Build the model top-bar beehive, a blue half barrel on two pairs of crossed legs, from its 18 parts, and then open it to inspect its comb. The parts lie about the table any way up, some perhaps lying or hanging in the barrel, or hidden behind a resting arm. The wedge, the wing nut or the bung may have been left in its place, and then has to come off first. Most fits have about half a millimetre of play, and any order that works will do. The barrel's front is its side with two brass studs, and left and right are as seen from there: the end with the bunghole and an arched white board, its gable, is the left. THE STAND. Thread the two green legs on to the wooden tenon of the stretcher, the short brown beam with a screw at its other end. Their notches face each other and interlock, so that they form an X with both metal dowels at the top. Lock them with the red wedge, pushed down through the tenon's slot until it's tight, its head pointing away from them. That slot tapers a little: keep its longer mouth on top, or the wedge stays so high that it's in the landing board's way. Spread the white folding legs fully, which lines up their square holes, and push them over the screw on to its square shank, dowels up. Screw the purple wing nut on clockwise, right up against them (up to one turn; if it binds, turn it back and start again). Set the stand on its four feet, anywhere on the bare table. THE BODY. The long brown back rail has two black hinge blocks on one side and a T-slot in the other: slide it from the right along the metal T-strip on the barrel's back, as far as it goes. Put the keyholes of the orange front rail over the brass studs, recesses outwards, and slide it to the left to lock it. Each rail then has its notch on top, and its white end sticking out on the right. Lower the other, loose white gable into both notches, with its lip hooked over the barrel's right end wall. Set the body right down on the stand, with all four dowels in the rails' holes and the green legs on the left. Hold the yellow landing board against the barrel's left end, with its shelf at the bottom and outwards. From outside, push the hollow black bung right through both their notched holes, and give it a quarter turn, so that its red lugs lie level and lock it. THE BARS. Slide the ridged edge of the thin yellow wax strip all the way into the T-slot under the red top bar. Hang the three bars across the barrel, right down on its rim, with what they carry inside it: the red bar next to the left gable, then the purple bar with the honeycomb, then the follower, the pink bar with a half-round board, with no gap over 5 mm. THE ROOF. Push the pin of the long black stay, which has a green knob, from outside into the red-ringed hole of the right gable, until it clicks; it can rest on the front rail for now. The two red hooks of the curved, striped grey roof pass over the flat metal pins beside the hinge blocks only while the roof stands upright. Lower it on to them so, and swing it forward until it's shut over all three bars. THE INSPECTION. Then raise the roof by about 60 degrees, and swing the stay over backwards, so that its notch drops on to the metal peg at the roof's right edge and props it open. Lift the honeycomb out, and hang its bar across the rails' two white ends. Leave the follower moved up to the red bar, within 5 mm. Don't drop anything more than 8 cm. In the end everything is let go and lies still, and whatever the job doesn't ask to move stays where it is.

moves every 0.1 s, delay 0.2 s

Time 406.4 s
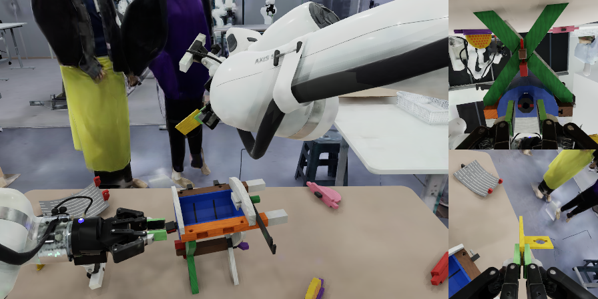C526 R486563419445559559541458581007e584510287 L469611386598509519481496598031e397511300

L507501501
L505501502
L502500501
hold
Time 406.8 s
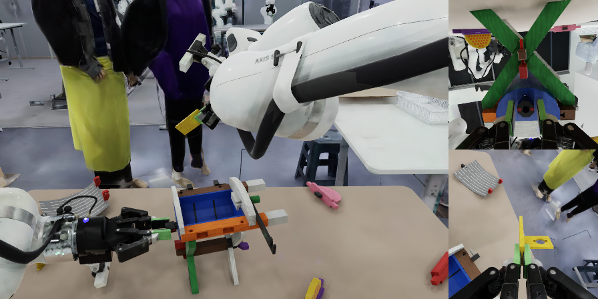C526 R486563419445559559541458581007e584510287 L472611387598509519481496598031e397512301

L500500500500500500469
L500500500500500500469
L500500500500500500472
L500500500500500500478
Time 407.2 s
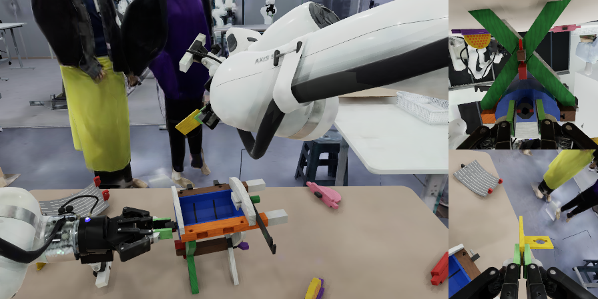C526 R486563419445559559541458581007e584510287 L472611387598509519481496598022e397512301

L500500500500500500479
L500500500500500500479
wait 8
L500500499491500499490
L500500499483501498490
L500500499481502498490
L500500499481502498490
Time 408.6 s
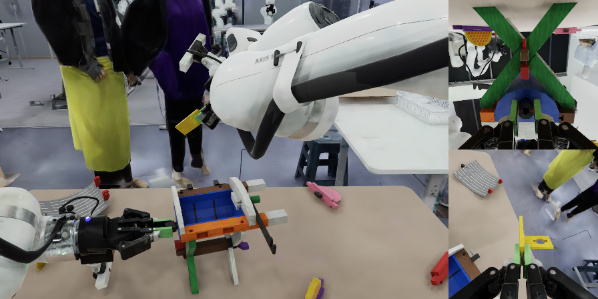C526 R486563419445559559541458581007e584510287 L472611386598509518481509598022e397512301

L499500499481502497490
L499500499481502497490
L499500499481502498490
L499500499481502498490
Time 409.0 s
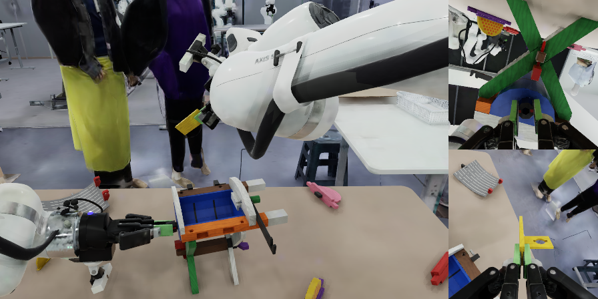C526 R486563419445559559541458581007e584510287 L472611386599509513485537592021e397512302

L499500499481502498490
L499500499481502497490
L499500499481502498490
L499500499481502498490
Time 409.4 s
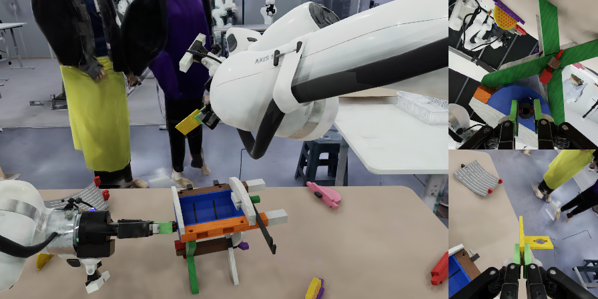C526 R486563419445559559541458581007e584510287 L472610386599509508488562577021e397513304

L499500499481502498490
L499500499481501497490
L499500499481502497490
L499500499482502498490
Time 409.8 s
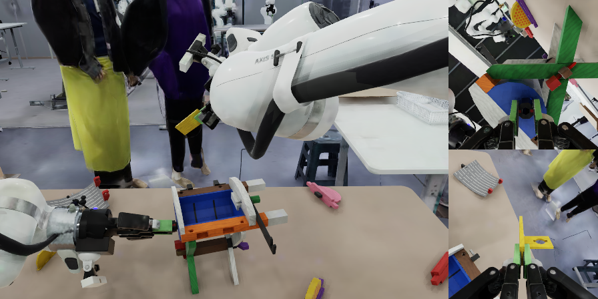C526 R486563419445559559541458581007e584510287 L472610386600506505492582556021e397513306

L499500499482502498490
L499500499481502498490
L499500499481502497490
L499500499481502497490
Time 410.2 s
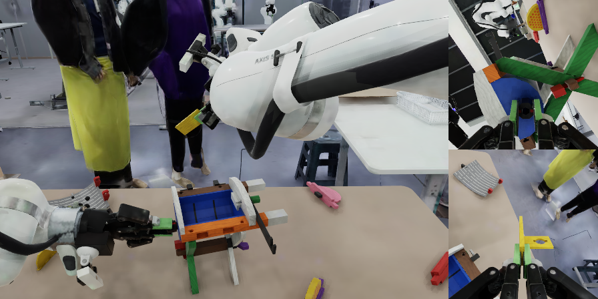C526 R486563419445559559541458581007e584510287 L472610386600504501496595531021e397515309

L499500499481502498490
L499499499481502498490
L499500499489501499490
hold
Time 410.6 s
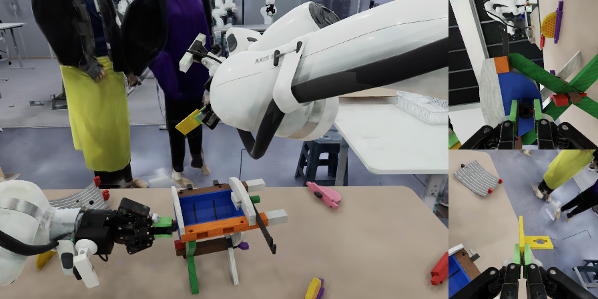C526 R486563419445559559541458581007e584510287 L472610386600500499500600503021e397516311

hold
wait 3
L498500498500498500490
L496500497500496500490
L495500497500496500490
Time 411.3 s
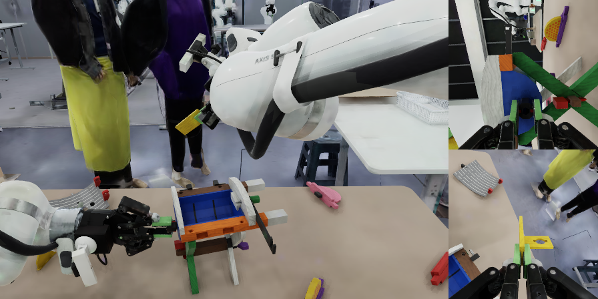C526 R486563419445559559541458581007e584510287 L472610386600499499501600501021e397516311

L495500497
L495500499
L495500499
L489500497
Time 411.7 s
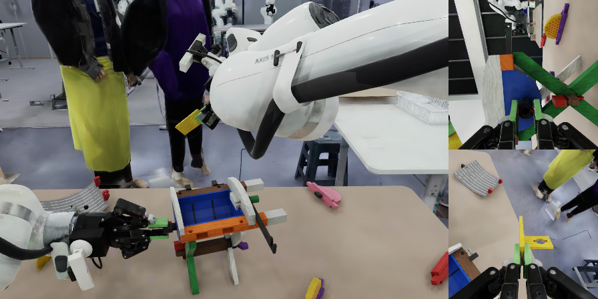C526 R486563419445559559541458581007e584510287 L470610385600499503501600501021e396515309

L484500496
L475498493
L473498492
L476498493
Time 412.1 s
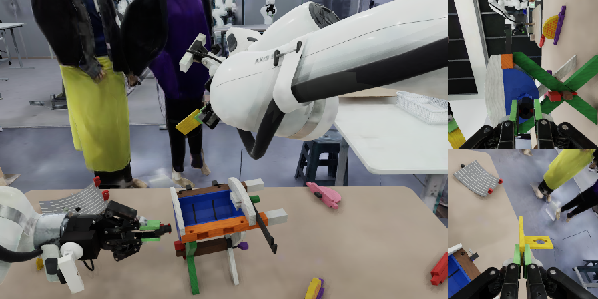C526 R486563419445559559541458581007e584510287 L464610384600500503500600501021e395514308

L482498495
L486498496
L487498496
L489498496
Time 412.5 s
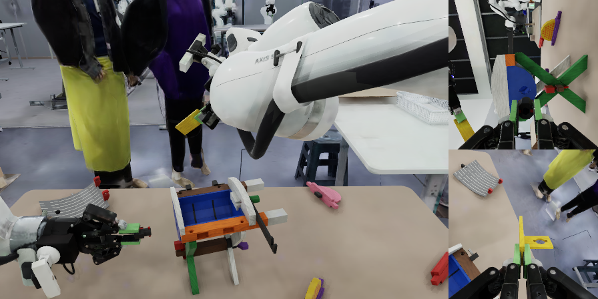C526 R486563419445559559541458581007e584510287 L455610382600499503500600501021e392514307

L492499497
L493499498
L493498498
L493498498
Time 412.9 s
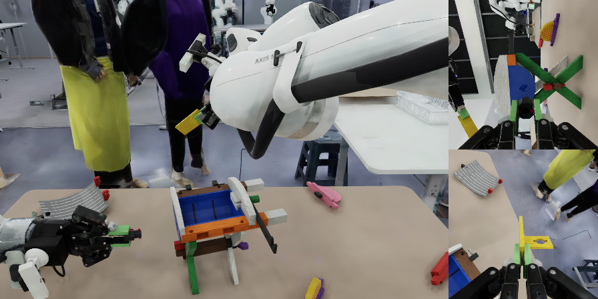C526 R486563419445559559541458581007e584510287 L451610380600499503500600501021e391513307

L492498498
L495498499
L498498500
hold
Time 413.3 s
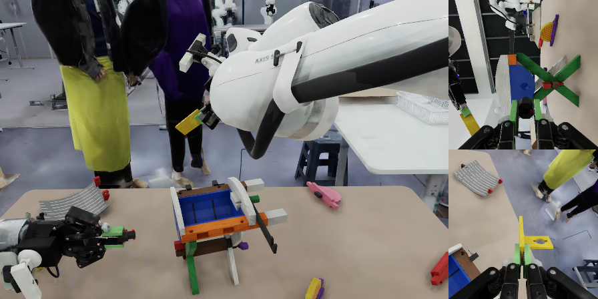C526 R486563419445559559541458581007e584510287 L448610380600499503501600501021e391513306

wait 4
R497496494496497494494
R494492488491495488494
R493489485489496484494
R493492485491497483494
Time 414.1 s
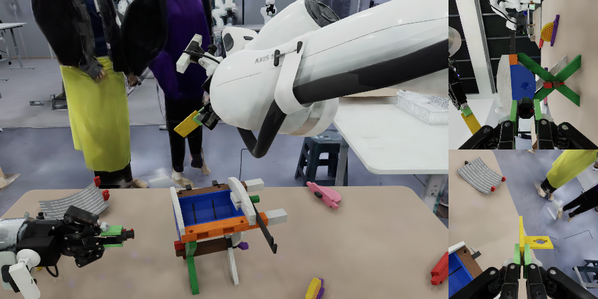C526 R484562416448567553534459585007e584510288 L449610380600499503501600501021e390513306

R490500484493498483494
R489501484494499482494
R491500484496501481494
R490501483498502481494
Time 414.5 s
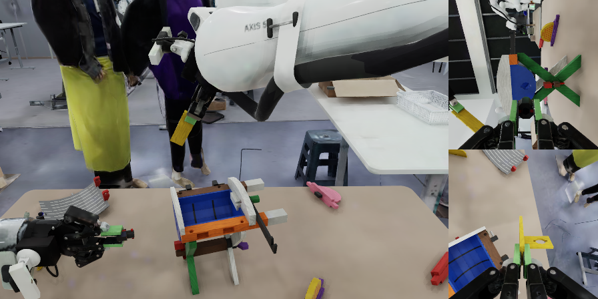C526 R481561409465583543521462590007e581511289 L449610380600499503501600501021e390513306

R489503484501502482494 L501498500508498501490
R491505484503503482494 L501495500516497501490
R492506484506503482494 L501494499519497502490
R491506484508503483494 L501495499518497502490
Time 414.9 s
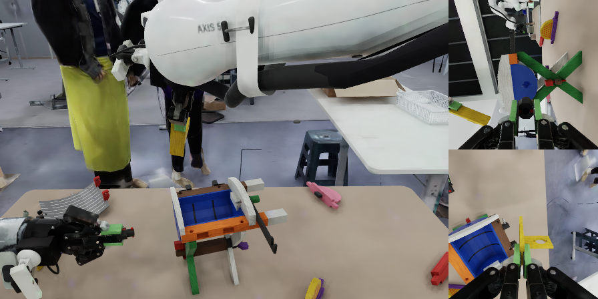C526 R477563402489589543512458590007e573514291 L449608380600499505500599513021e390513305

R492508485511503485494 L501496500518497502490
R493509486512503486494 L501496499518497501490
R494511485515501488494 L500495499518497502490
R494512486516500490494 L500495499518497502490
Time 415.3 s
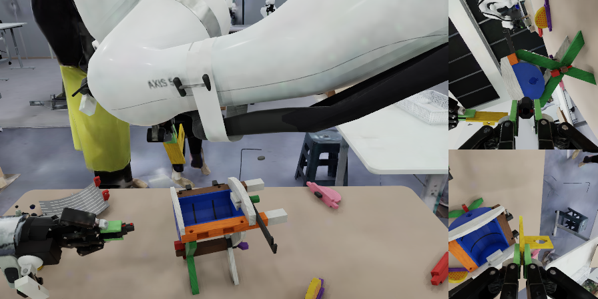C526 R474566395511582556503444582007e567516290 L449606380600499508497592540021e391511300

R495513487517499493494 L501494499518497502490
R496513488518498494494 L501495499518497502490
R496513488519497496494 L501496500518497503490
R497514488518496498494 L500496499518497503490
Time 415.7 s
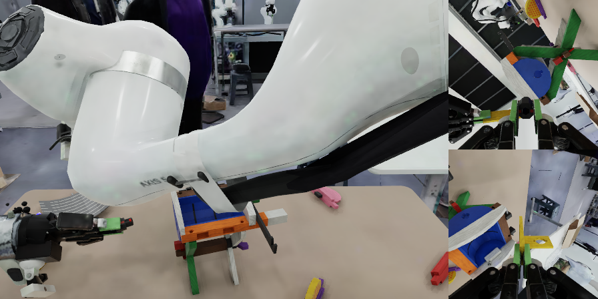C526 R470571389520564574494425566007e565516287 L449603380599499512493577563021e391510296

R498513491517493501494 L500496499518497503490
R499512493517492503494 L500496499518497504490
R500514493517491504494 L500495500518497504490
R499513493517491505494 L500495499518497504490
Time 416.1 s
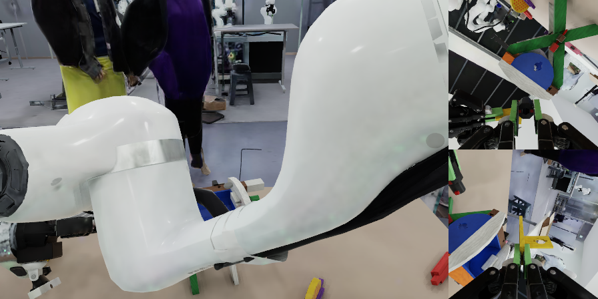C526 R468577385513543589489411545007e566515284 L449601380599500516487557581021e391509293

R498514493516490505494 L500497499518497503490
R499515493515490505494 L500497499517497504490
R499520492514489506494 L501497500517497504490
R499524492514488507494 L501497499518497505490
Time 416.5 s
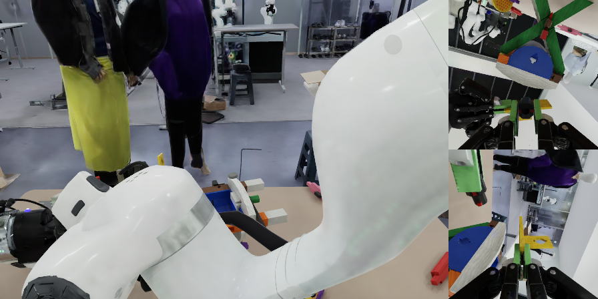C526 R467584382497522598491403522007e568514282 L449599380598500520481532593021e391509289

R500530493511489508494 L501500499516497504490
R500533494509489507494 L501501500514497504490
R499524495507492505494 L502501500511498503490
R502525496504496503494 L502502500510499503490
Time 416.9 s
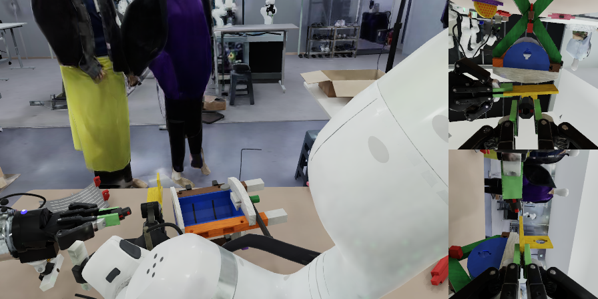C526 R467596379480505598498400505007e565515283 L449598380597500524476507597021e391508286

R502528497502498502494 L501503500511498503490
R503535497502498502494 L501504500511498503490
R503522499 L502504499507499502490
R507518500 L502504500509498503490
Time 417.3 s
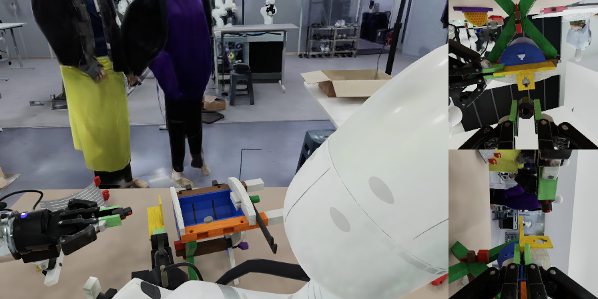C526 R468609377475500597501400501007e559518284 L449598380597500526474491596021e391508285

R512519501 L502505501514498505490
R512520501 L503505500510498504490
R504508501 L503504501511498504490
R498497500 L503505501516497505490
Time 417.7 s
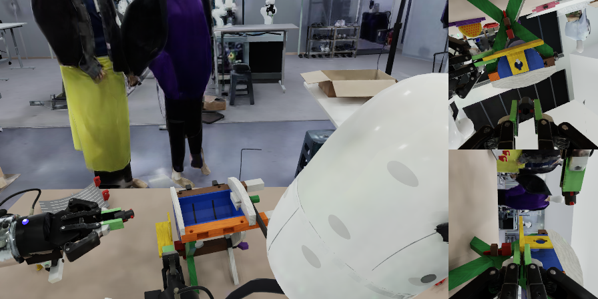C526 R472618377475500597502400500007e555521286 L450599380596501528473476593021e392508285

R499497500 L504506500517497506490
L504507500517497506490
L504506501517498507490
L504507501517498507490
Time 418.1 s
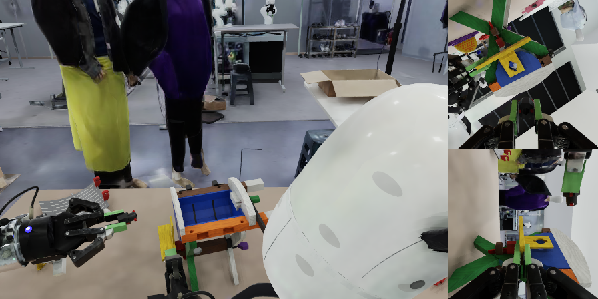C526 R472617377475500597502400500007e554521286 L451601381595501532473451583021e392508285

L504507501517497507490
L504507501517497506490
L504507500517498507490
L504507501517498507490
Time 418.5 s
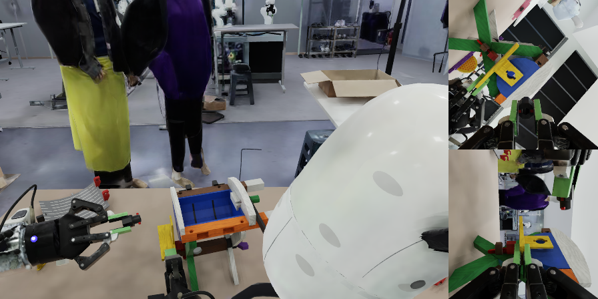C526 R472617377475500597502400500007e554521286 L453603381593502536476429566021e393508286

L504507502517497507490
L505507501516497508490
L505507501516498508490
L505506501516498508490
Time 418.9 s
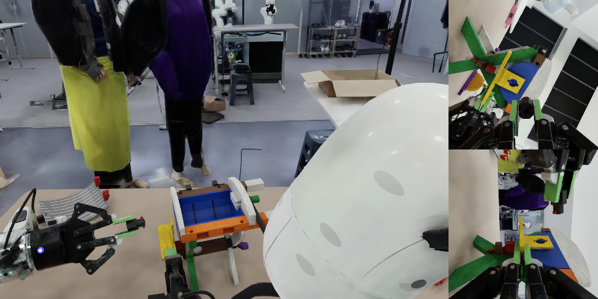C526 R472617377475500597502400500007e554521286 L455606382592502539483412545021e393508287

L504507501517498508490
L504508501517498509490
L505507501516498508490
L505507501516497508490
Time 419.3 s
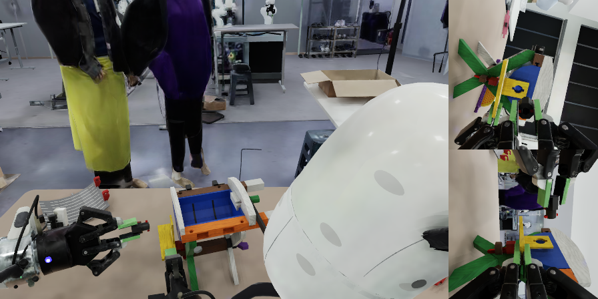C526 R472617377475500597502400500007e554521286 L456608382591503542493402521021e394508287

L503505500509498505490
L501503500
hold
hold
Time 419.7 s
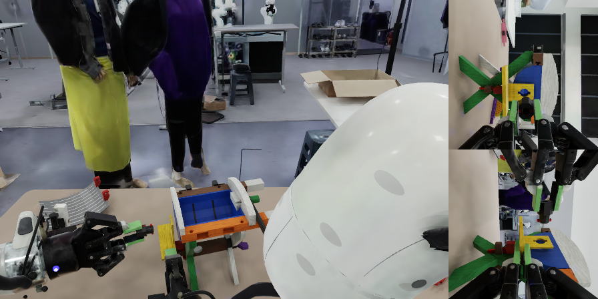C526 R472617377475500597502400500007e554521286 L458609383589503545500400507021e395508288

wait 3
L503501500502500501490
L506501501503500501490
L508502502503499501490
L507503503503499502490
L507502503504499502490
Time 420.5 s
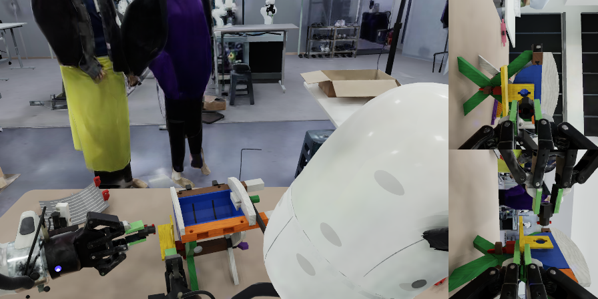C526 R472617377475500597502400500007e554521286 L460609383589503545501400504021e395509288

L506501503503500501490
L504502502
L501502502
hold
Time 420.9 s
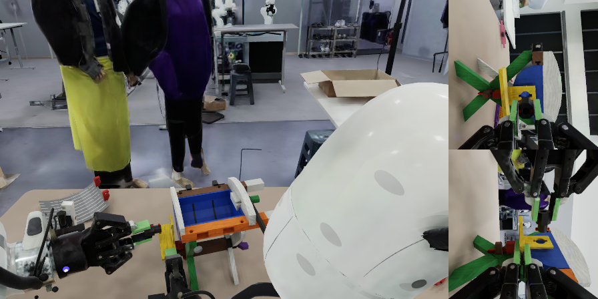C526 R472617377475500597502400500007e554521286 L462610383589503545503400500021e396509289

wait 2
R503501501500499499494 L504500501500499500490
R505501502 L508500502500498500490
R505500502 L511501502
R503500502 L509501502500498500490
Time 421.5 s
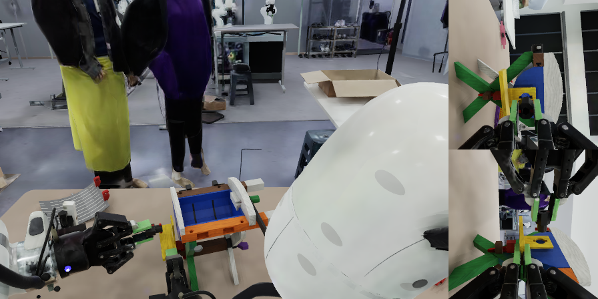C526 R473617378474500597501400500007e555521286 L463610384589503546503400500021e396509290

L505501503
L506501502
L507500502500499500490
L508500502500498500490
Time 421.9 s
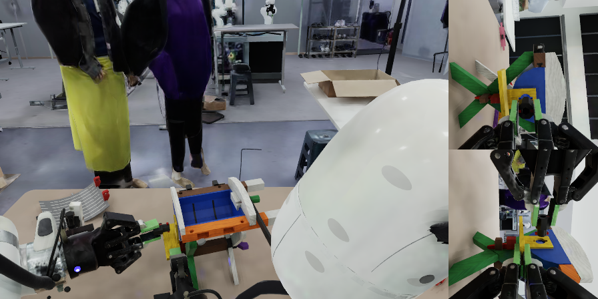C526 R474617378474500597501400500007e555520286 L466610385588503547503400500021e397509290

L505501501
hold
hold
hold
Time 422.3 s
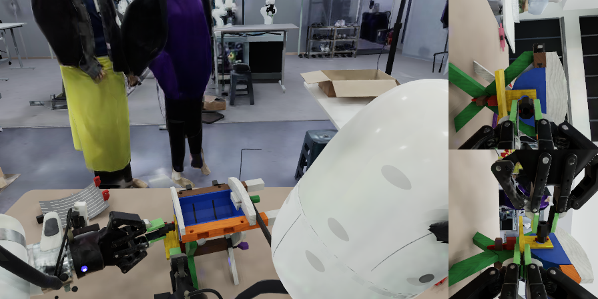C526 R474617378474500597501400500007e555520286 L468610385587502549503400500021e397509290

hold
R500499500501500499494
L500501500501500501490
hold
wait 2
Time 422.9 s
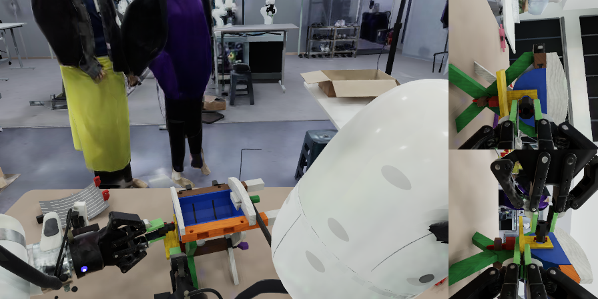C526 R474617378474499597501400500007e555520286 L468610385587503549504400499021e397509290

hold
hold
R500501500
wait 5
L501499500499499500490
hold
hold
hold
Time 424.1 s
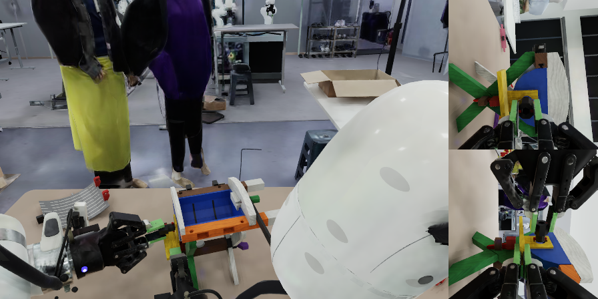C526 R474617378474499597500400499007e555521286 L468610385587503549504400500021e397509290

hold
hold
hold
hold
hold
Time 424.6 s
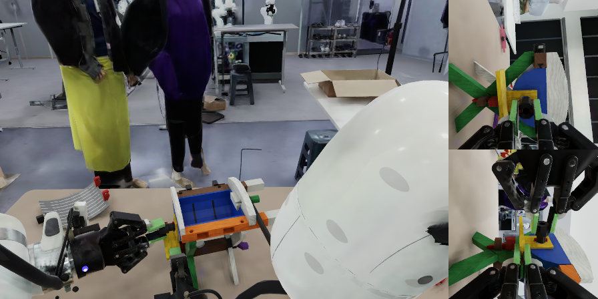C526 R474617378474499597500400499007e555521286 L468610385587503550504400500021e398509290

L501500500
L503500501
L505500501
L506501502
L506501502501501500490
L507500502
L504500501
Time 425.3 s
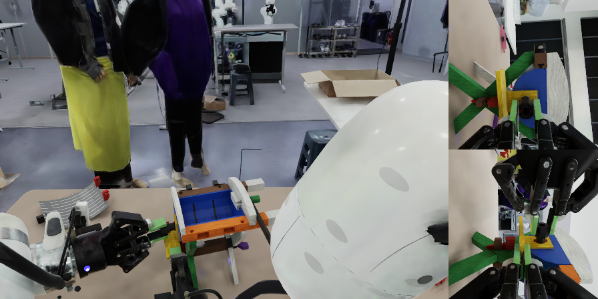C526 R474617378474499597501400499007e555521286 L470610385587503550504400500021e398509290

L502500501
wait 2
L503500501
L506500502500501499490
L506500502496501497490
L505500502491501496490
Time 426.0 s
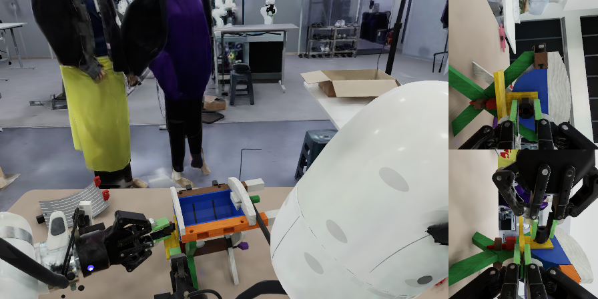C526 R474617378474499597500400499007e555521286 L471610386587503549503400500021e398509291

L502500501486500496490
L502500500483500496490
L502500500482501496490
L502500500483501496490
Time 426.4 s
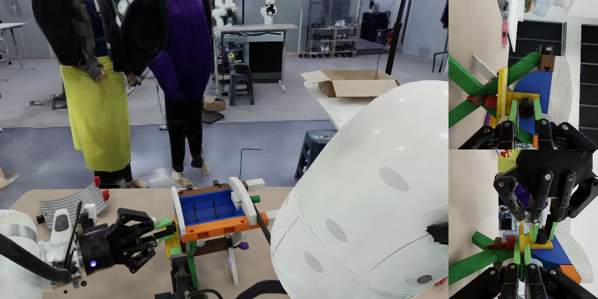C526 R474617378474499597500400499006e555521286 L472610386587506548496402519021e398509290

L502500500483501496490
L502500500482500495490
L502500500482501495490
L502500500483501495490
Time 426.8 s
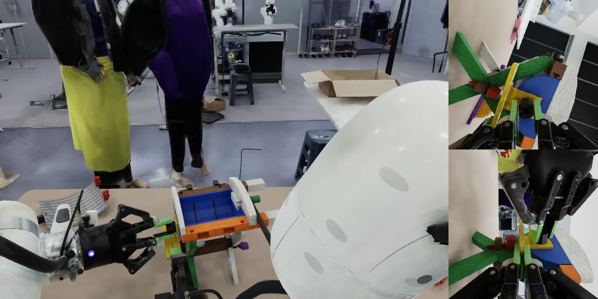C526 R474617378474499597500400499006e555521286 L472610386588512546489411544021e398509288

L502500500483501496490
L502500500483501496490
L502500500482501496490
L502500500482501495490
